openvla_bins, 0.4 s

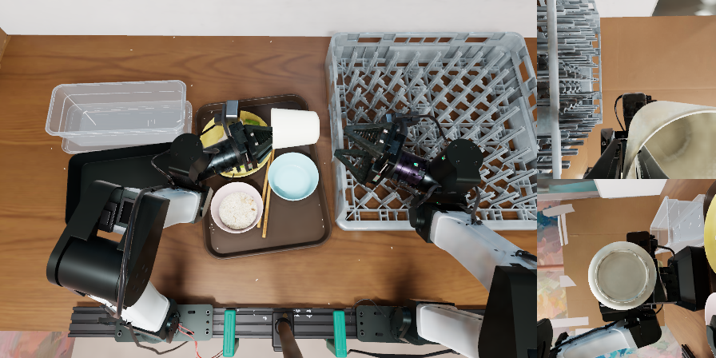R 143 -65 619, -91 -40 15, 0 36 93, 91. L 20 -90 657, 92 -39 9, -4 -31 -95, 8. Camera 786, 0 -32 -95

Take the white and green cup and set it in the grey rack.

128 128 128 129 128 129 255 128 128 128 128 128 128 0
